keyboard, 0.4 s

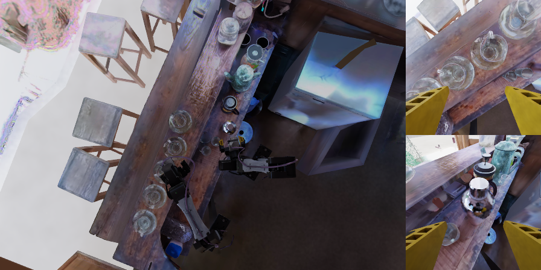R 163 1419 52, -15 50 85, 98 -2 18, 94. L -152 1287 -106, -21 92 33, 83 -1 55, 94. Camera 1590, 0 100 6, 100 0 0

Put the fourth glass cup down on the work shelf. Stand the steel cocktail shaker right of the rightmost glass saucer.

L> d4 f17 w33 e2
